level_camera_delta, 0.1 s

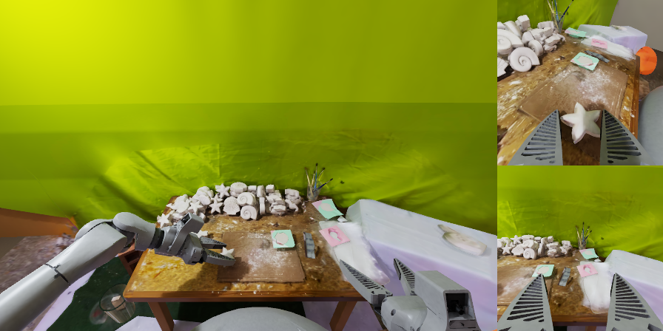R 288 452 296, 0 38 93, 100 -3 1, 119. L -81 616 447, 73 63 26, 45 -17 -87, 73. Base. Camera 661, 0 50 86, 100 1 0

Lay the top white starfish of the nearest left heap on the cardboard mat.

R500500500 L500504500500500500496 B500500500
